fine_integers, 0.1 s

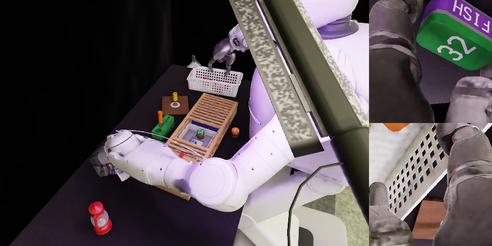R 395 -390 115, -1 -12 -99, -100 9 0, 59, tips -56 -60 202, -53 -131 202, -26 -77 96, -5 -81 91, 14 -87 80. L 570 277 27, 3 -10 -99, 97 24 0, 67, tips -51 57 200, -50 135 199, -22 72 103, -2 75 100, 16 82 88. Camera 82 756 804, 30 -69 -66, -91 -40 1
39496,-39024,11532,20534,-22489,1257,5883,-5579,-6001,20188,-5295,-13085,20201,-2563,-7698,9618,-521,-8123,9139,1405,-8666,8046,56957,27721,2698,18889,24028,-993,6704,-5084,5698,19993,-5015,13519,19924,-2191,7191,10295,-200,7519,10007,1620,8223,8774

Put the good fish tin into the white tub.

39526,-39045,11554,20535,-22489,1259,6119,-5578,-6006,20188,-5285,-13060,20201,-2563,-7698,9618,-521,-8123,9139,1405,-8666,8046,56999,27628,2701,18899,24013,-978,3034,-4716,6639,19910,-4725,12813,19879,-2191,7192,10295,-201,7520,10005,1611,8236,8759
